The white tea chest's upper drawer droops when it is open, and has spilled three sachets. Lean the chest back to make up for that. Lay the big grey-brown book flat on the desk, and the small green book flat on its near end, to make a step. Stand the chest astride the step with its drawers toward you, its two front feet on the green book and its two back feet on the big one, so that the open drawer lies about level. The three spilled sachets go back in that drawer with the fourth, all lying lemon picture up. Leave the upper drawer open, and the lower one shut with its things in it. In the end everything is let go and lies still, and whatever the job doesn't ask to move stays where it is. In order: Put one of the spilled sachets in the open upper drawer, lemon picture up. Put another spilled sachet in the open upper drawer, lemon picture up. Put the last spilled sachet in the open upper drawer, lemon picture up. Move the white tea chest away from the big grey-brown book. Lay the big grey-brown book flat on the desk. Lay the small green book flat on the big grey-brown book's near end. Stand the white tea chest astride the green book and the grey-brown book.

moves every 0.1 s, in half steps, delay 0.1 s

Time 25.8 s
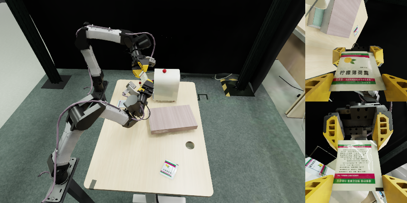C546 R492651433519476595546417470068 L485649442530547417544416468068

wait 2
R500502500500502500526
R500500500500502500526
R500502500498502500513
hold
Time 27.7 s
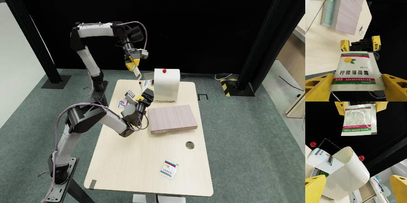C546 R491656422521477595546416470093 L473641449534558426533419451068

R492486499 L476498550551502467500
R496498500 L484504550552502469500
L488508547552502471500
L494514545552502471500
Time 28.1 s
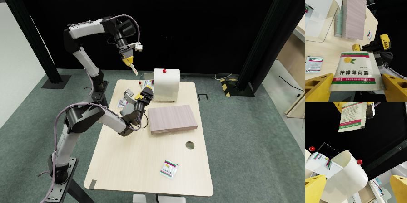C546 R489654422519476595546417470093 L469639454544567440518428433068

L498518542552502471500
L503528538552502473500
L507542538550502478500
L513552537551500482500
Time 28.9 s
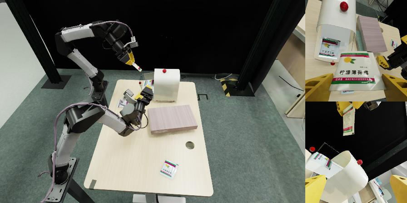C546 R489654422519476595546417470093 L474643462568568472494468406068

L535566533547496486500
L529560530541496488500
L524552526534494493500
L518546525528494496500
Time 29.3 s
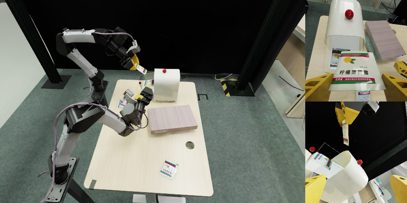C546 R489654422519476595546417470093 L479649464574565483491485402068

L516542521524496496500
L514540519522496498500
L511538515520496498500
L511536515518496498500
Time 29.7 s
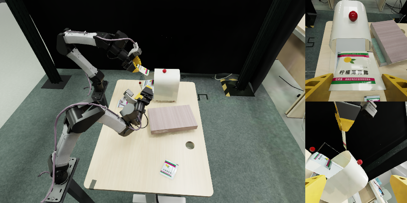C546 R489654422519476595546417470093 L481651465577563488490493401068

L511538515516496501500
L509534513514496501500
L505530512512498503500
L501530510508498505500
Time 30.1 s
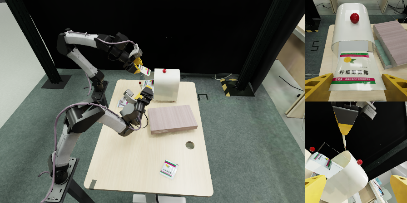C546 R489654422519476595546417470093 L482652465578561491490497401068

L501528510506496505500
L501528510506496505500
L501528510506496505500
L501524506504498506500
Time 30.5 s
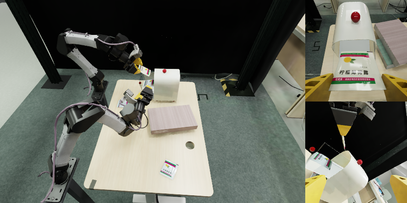C546 R489654422519476595546417470093 L482654466578562492491499400068

L502514504
L502508502
hold
hold
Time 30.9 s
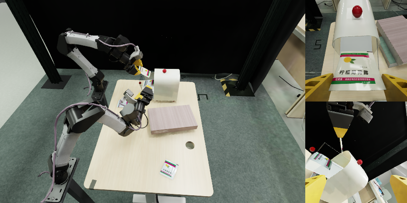C546 R489654422519476595546417470093 L482656467577564493491500400068

hold
L514528501501500506500
L528548500501498510500
L530560501501498514500
L524554502501498514500
L518538502499500510500
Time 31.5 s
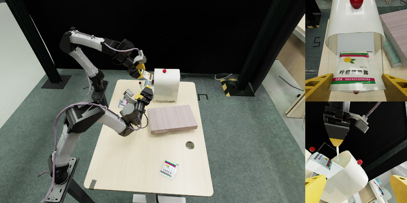C546 R489654422519476595546417470093 L487664466573568494491501400068

L516528503499498506500
L514524505498498504500
L510520505498498504500
L508518505
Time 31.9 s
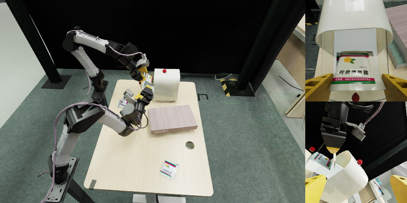C546 R489654422519476595546417470093 L490668465571570494491501400068

L509516507498498504500
L509516507499498506500
L509516507
L508510505
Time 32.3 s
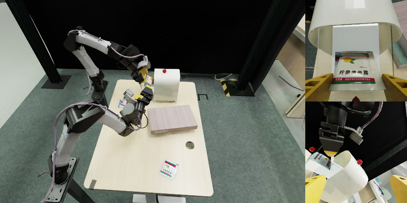C546 R489654422519476595546417470093 L491672466568573495492501400068

L506500505
L503498506
L503498506
L503498506
L503500506
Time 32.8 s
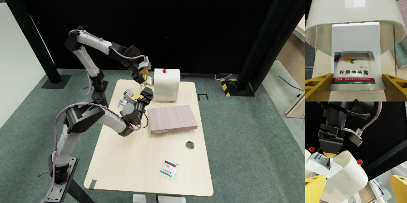C546 R489654422519476595546417470093 L491672466569573495492501400068

L502498504
hold
hold
hold
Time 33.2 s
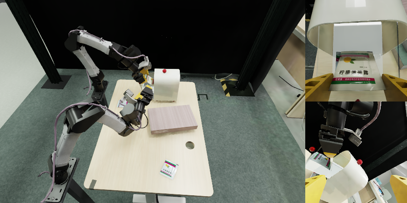C546 R489654422519476595546417470093 L491672467568573495492501400068

hold
hold
hold
hold
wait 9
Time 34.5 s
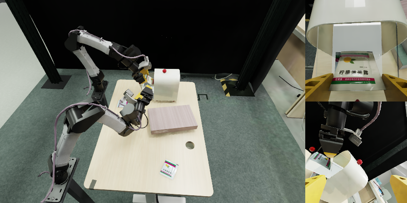C546 R489654422519476595546417470093 L491672466569573495492500400068

R490510505501510510500 L500500500500500500514
R481518512504520520500 L500500500500500500512
R473522516504528528500 L500500500500500500506
R466512525509532531500
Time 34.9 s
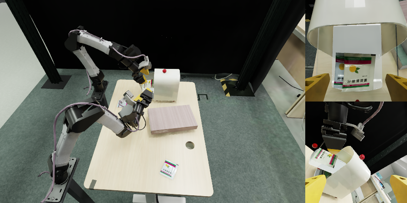C546 R488660422528479594551420467093 L492672466569572495492500400080

R470506521511534533500 L496480500499500494500
R477510516511538537500 L494460501499500486500
R481514514511540539500 L488438501498500480500
R481518514512542541500 L482420502498500474500
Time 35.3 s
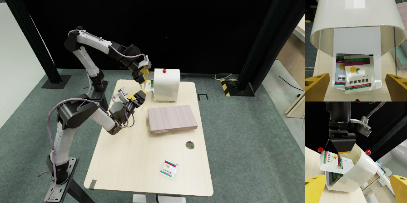C546 R481663426546483587557430457093 L491668467572569495492500400080

R479520512512542541500 L468422501500500480500
R479522508512542541500 L458430502501500488500
R480520506514542541500 L452436502501500492500
R480520506514542541500 L452438500499500494500
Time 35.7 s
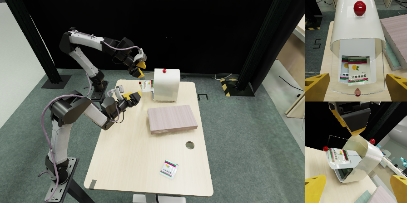C546 R476669429564493576560442444093 L485657467576564494492500400080

R476518506515542539500 L450438500501500494500
R477512508517542539500 L450438498501500494500
R477504510519542536500 L450440498499500494500
R479492514523542534500 L452442498
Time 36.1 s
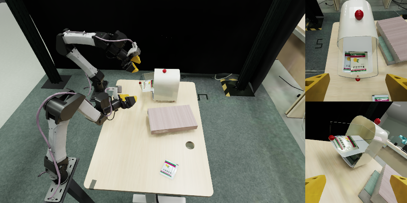C546 R470680430578510562559453434093 L477648468576564494492500400080

R477484518527542532500 L468462497
R474484520529544532500 L484480495
R472486520529544534500 L492496497
R470486521531544533500 L494502499
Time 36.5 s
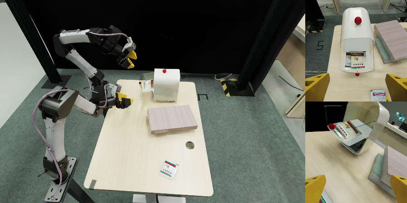C546 R465685432585526545552462423093 L474643468578562493491500400080

R472486522535544531500 L494500497
R470486527537544531500 L496500498
R469496531537544531500
R465510533537544531500
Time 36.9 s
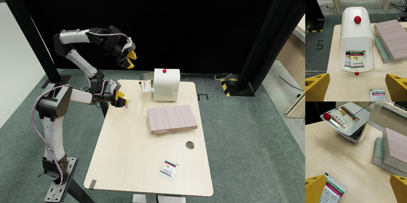C546 R460686433587540527540472413093 L473643468578562494492500400080

R463524533535542531500
R461530535535542531500
R461528539535544531500
R460528544535544531500
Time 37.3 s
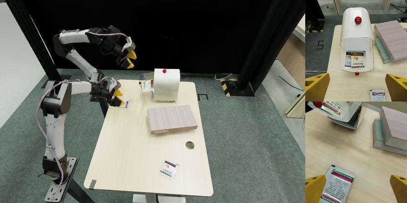C546 R454690434584554510525479405093 L473643468578562494492500400080

R469522539534532523500
R467528537532528521500
R466530529522526524500
R465532531520524522500
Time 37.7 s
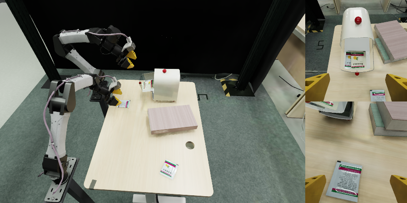C546 R451692437578563502510490401093 L473643468578562494492500400080

R468530529518518519500
R470528525513514517500
R474528520509512515500
R474528520509512515500
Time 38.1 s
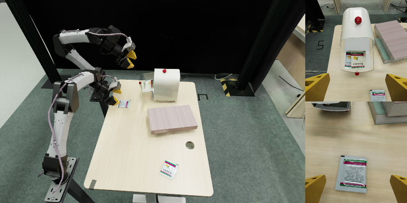C546 R448694440573568499502497400093 L473643468578562494492500400080

R471530519507514515500
R469530519507514515500
R471528519507510513500
R475526516507506509500
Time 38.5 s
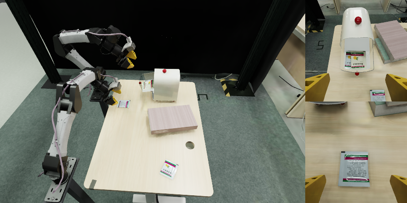C546 R446696441568573496496499400093 L473643468578562494492500400080

R481522512503504506500
R483518510
R485520509
R485518507
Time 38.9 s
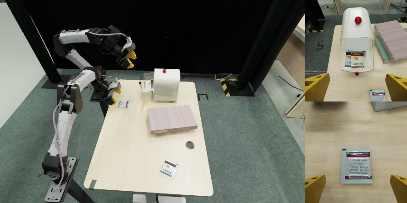C546 R445697441567574496494500400093 L473643468578562494492500400080

R485518507
R486516505
R492510503
hold
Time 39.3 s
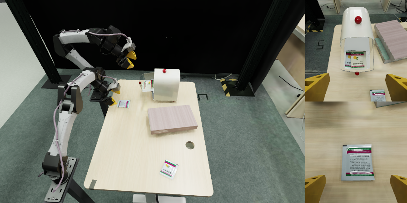C546 R443699442566575496494499400093 L473643468578562494492500400080

hold
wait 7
R502498500501498508500
R502498500501498514500
R502498500501498516500
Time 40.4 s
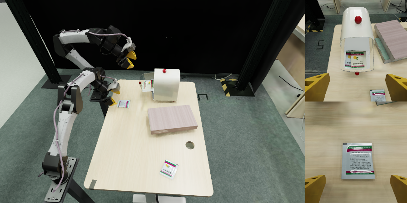C546 R442700442564576496494500400093 L473643468578562494492500400080

R504496500501498514500
R510506497501498516500
R514514497502498520500
R514526495502498518500
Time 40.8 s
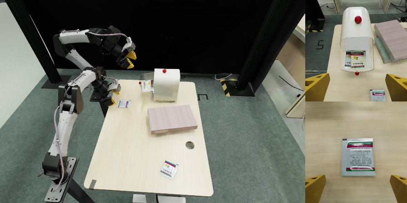C546 R442701442557582497494500400093 L473643468578562494492500400080

R512534495501496512500
R507536489497496508500
R505524490496496504500
R507512493
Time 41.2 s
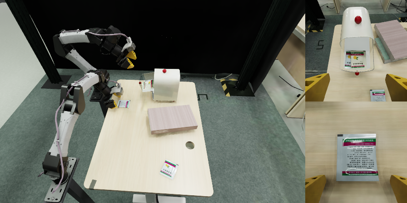C546 R443707442554584497495500400093 L473643468578562494492500400080

R509512493
R511512491
R513510493
R513512491
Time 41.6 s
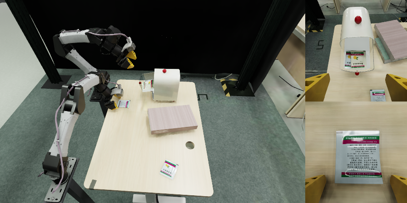C546 R443710442554584497495500400093 L473643468578562494492500400080

R511508491
R509506491
R507504489
R507504489
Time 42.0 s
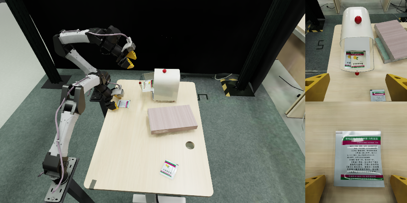C546 R444711442555584498496500400093 L473643468578562494492500400080

R507504489
R507506489
R507504489
R507504489
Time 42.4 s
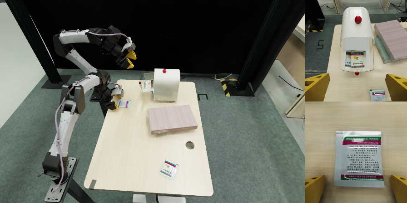C546 R444711442555584498496500400093 L473643468578562494492500400080

R507504489
R505506490
R503504492
R502504496
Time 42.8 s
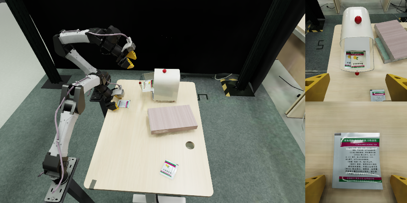C546 R445711442555584498496500400093 L473643468578562494492500400080

R500504496
R500504496
R500504496498500502495 L489492491495500508514
R500504498498500502495 L480482482489500515514
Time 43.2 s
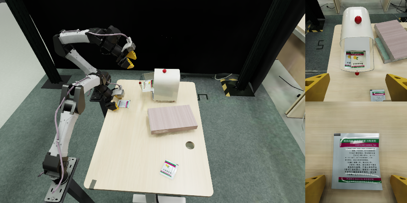C546 R445711441555584498496500400091 L472644468576564494492500400087

R500504498500500502494 L480464472484498519507
R498504500500500502494 L483446465477496516500
R498504498498500502494 L483448461475496518500
R496504500500500502494 L482452459473496518500
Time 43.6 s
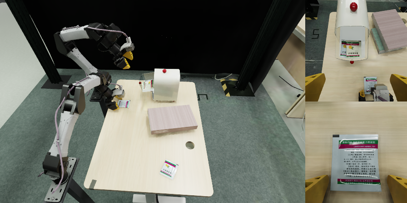C546 R445711441554584498496500400082 L466641463565575490494492400093

R496474502500500500494 L488456459473496516500
R496444500500498500494 L491460461475496516500
R499424506502498500494 L493466464479498514500
R509400509509494489494 L495470466479498512500
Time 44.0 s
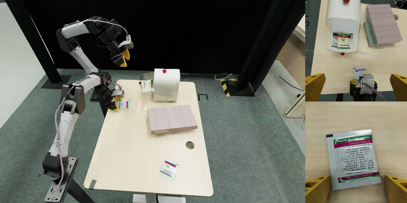C546 R444709438551586493496494400073 L464637458556581483497482402093

R518384504512490481494 L495472464481498514500
R521376490508486475494 L493474464481498514500
R528364480507482467494 L497476460479498516500
R536364473507480461494 L497476460479498516500
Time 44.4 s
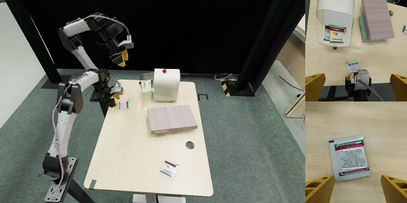C546 R445698436555584497501495400064 L462635454548585478501474403093

R535378467501480462494 L499478460481498516500
R537384461498478458494 L498480458479498516500
R536386457496476456494 L498480456479498518500
R530394457495480460494 L499480460481498516500
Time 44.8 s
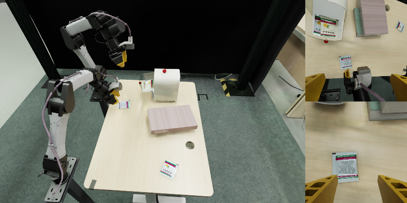C546 R449687429566575504513495401055 L461634448539587472505467406093

R534388455494478458494 L500482456479498518500
R536390451496478454494 L500484452478498520500
R530404455493482460494 L502486458481500516500
R530404449488480459494 L502488454479500518500
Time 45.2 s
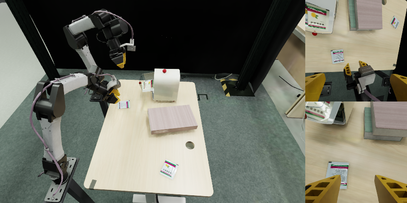C546 R453677423576564512523491403046 L461634442531589465510460409093

R531404445490478457494 L502486448478498522500
R524420452489484465494 L502486456481500516500
R525418446487482461494 L506490451479498518500
R525420446490478459494 L505490445478498522500
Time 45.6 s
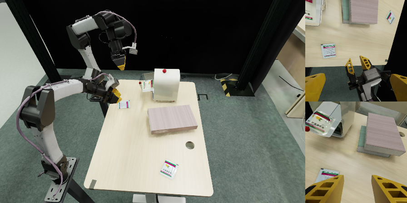C546 R458668416584549523534487407035 L461634435521588457516454413093

R528422427484476455494 L508492435474498526500
R530420425480474454494 L510496431474500528500
R526432430478472454494 L512496429473500530500
R522446434474470454494 L514496427472498528500
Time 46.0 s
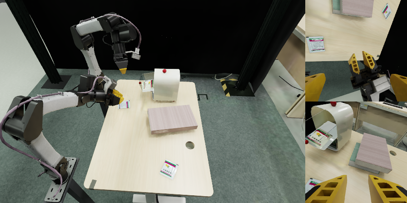C546 R464659405589532532539479411027 L463635427510586450523449417093

R519458440474468456494 L518498424473498530500
R517464444474466456494 L521498420470498529500
R516470448478464458494 L527502417470498529500
R514476453480462458494 L527504417471498531500
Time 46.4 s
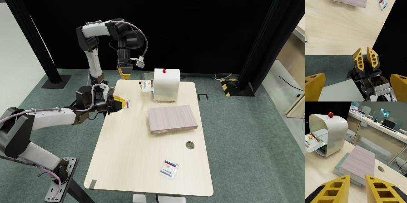C546 R469655392590515541543462418018 L466638416498580441533444424093

R509480463482462459494 L527504421472500528500
R502484476485464463494 L526502430474500524500
R497484486487468469495 L521498438478500520500
R492480499492474477495 L512490455483500513500
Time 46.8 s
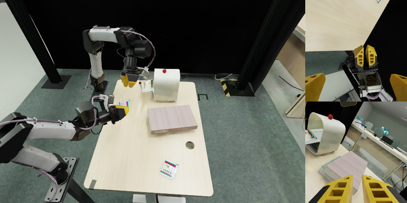C546 R473656384586504552546449428009 L470642406489573433542442430093

R492478501496478480495 L511490461485500511500
R496476498500480482495 L513490465485500509500
R500480496501484484500 L515494467487500509500
R498484498499486486500 L513496469489502509500
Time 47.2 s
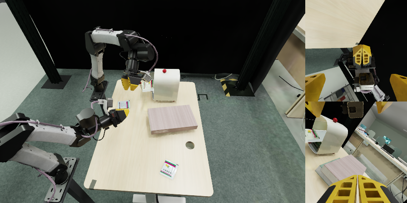C546 R474655381581498558547444432000 L471642402485569430546442433093

R498490500499486486500 L514496471489502507500
R500488498499488488500 L514494471489502507500
R500492498499488488500 L512494473489502507500
R498488500501490488500 L512494473488502505500
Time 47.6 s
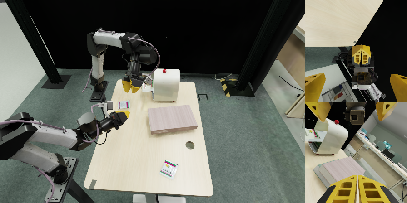C546 R474655380578495562548440436000 L472643399483567428548442434093

R498488504501492492500 L508492479490502503500
R497488506502494496500 L507490483492502503500
R497484506502496496500 L505492486494502501500
R498484504 L507492487494502501500
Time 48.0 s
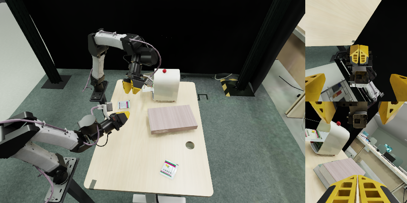C546 R474655380576494565549439438000 L473643398482566427549441436093

R500482504 L505494488
R500484502 L507494489
R500484502 L505496492
R500484502 L503496494
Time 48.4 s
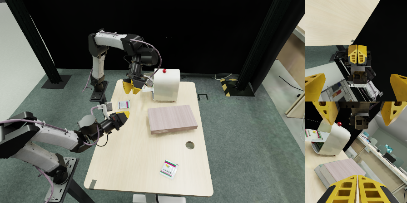C546 R474655380576494565549439438000 L474643397481564426549441436093

R502484502 L502496496
R502488502
R502490502
R502490502
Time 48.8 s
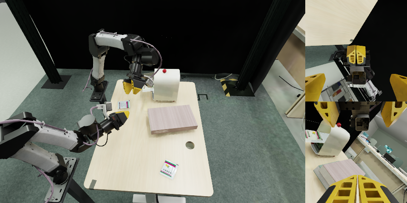C546 R474655380575493565549439438000 L474642396481564425549440437093

R502490502
R502494502
hold
hold
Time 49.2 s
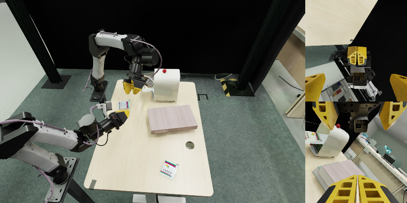C546 R474653380575492565548439437000 L474642396481564425549440437093

hold
R495512516501508512540 L497502530507498493500
R487524533500514524540 L493504561517498487500
R483530542503522532540 L487506587524498480500
R487522535507528534540 L487502607526498474500
